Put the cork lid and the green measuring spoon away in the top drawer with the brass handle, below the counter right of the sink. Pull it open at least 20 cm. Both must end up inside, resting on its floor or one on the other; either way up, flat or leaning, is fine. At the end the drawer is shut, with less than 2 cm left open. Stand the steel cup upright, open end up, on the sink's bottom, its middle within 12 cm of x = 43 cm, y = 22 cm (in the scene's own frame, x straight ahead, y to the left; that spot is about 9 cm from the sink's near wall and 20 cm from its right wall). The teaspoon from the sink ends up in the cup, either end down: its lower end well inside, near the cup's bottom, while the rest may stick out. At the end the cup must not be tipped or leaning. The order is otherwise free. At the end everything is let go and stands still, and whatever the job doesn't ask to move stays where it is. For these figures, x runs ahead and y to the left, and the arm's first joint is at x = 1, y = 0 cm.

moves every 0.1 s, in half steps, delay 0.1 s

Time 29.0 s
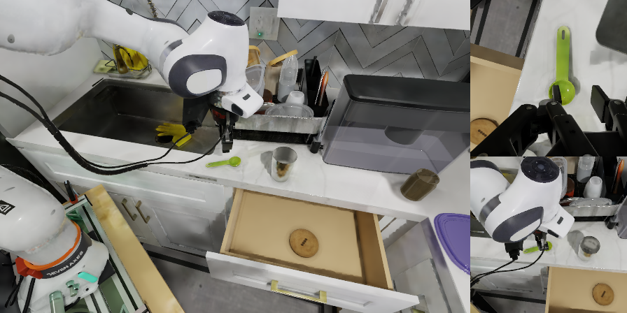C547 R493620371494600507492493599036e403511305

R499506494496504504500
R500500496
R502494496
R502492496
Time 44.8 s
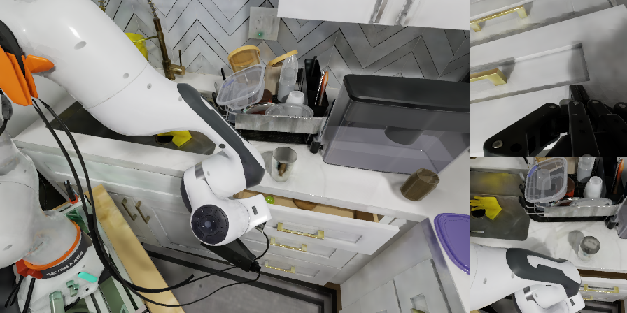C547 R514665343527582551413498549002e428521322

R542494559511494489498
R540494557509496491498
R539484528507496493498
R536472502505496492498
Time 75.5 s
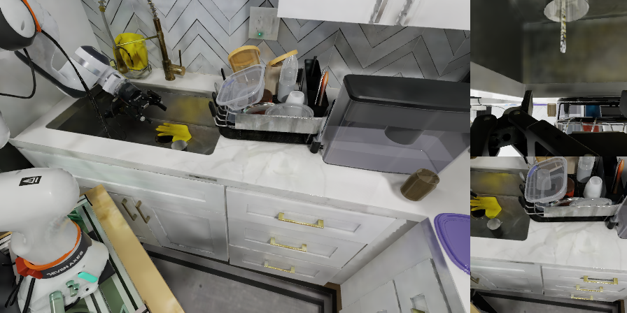C547 R428638431578551464541501591088e382531360

hold
hold
hold
hold
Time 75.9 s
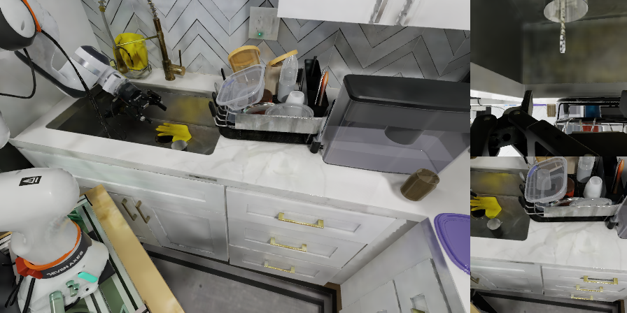C547 R428638431578551464541500591088e382531360

done
